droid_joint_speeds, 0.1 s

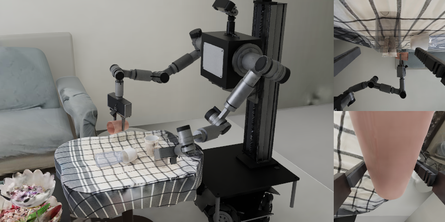R joints 157 -102 -84 -36 -21 103 -20, 525 -255 77, 1 -18 -98, 40 -90 16, 66. L joints -118 -108 57 -83 -33 119 -83, 410 187 97, 0 -88 -47, 100 0 1, 92. Camera 943 1677 880, -32 -88 -34, -94 34 0

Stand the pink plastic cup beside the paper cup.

[-0.64, 0.00, 0.00, -1.20, 0.24, 0.13, -0.35, 0.73, 0.00, 0.00, 0.00, 0.00, 0.00, 0.00, 0.00, 0.00]
